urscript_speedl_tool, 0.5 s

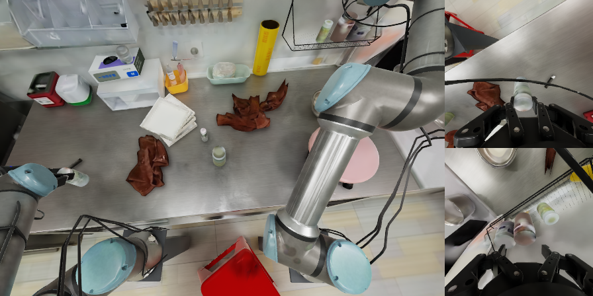R 555 414 840, 28 84 46, -87 2 49, 87. L -539 580 177, 14 91 39, -94 0 35, 43. Camera 746, 0 90 43, 100 0 0

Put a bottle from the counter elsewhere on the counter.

speedl(in_tool([0.000, 0.000, 0.000, 0.00, 0.00, 0.00]), a=5) # right
rq_move(0) # right
speedl(in_tool([-0.099, -0.057, 0.046, 0.15, 0.07, 0.31]), a=5) # left
rq_move(246) # left
